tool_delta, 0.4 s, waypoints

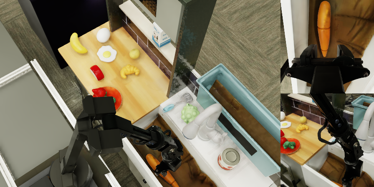R 82 878 213, 7 99 -10, 72 2 70, 39. Camera 993, 0 89 46, 100 0 0

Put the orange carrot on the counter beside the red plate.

R490502521509502497499
